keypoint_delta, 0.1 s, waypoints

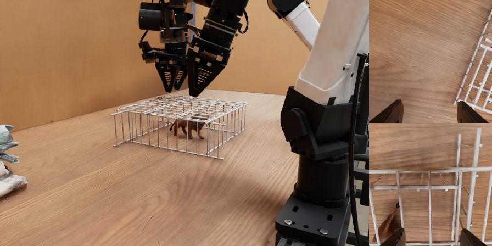R -31 128 914, -7 100 4, 52 1 86, 41. L 23 91 622, -34 94 6, 18 0 98, 42. Camera 243, 0 24 97, 100 0 0

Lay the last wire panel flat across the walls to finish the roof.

R526469550491500503510501501 L501501500501499504500499495
